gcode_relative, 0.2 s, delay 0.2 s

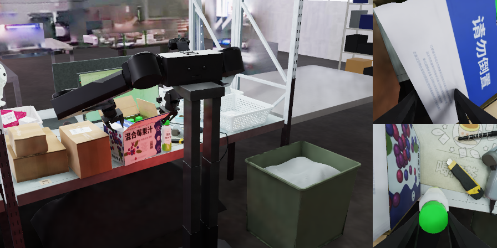R 536 -79 177, 32 10 -94, 30 -95 0, 37. L 513 209 192, 18 -34 -92, -5 -94 34, 50. Base. Camera -1258 722 876, 83 -43 -34, -46 -89 0

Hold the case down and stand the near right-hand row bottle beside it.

T1 G91 G1 X1.1 Y-3.2 Z-2.0 A-0.5 B0.0 C-0.5 S62.0
T2 G91 G1 X0.0 Y0.0 Z0.0 A0.0 B0.0 C0.0 S49.7
M100 (base) 0.0 0.0 -0.1
